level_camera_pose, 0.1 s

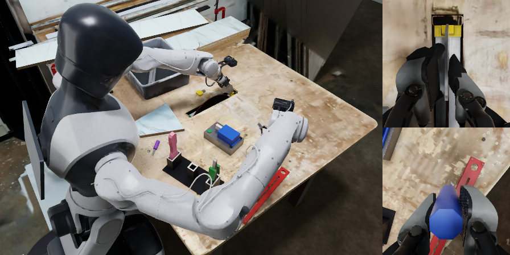R 312 789 686, 18 82 54, 95 0 -32, 21. L 187 963 1219, 49 78 38, 60 1 -80, 4. Camera 1037, 0 73 69, 100 0 0
R578697422518582554595500468021 L547741555549578538560501420004

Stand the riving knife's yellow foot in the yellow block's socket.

R578697422518582554595500468000 L547742555549578538560501420000
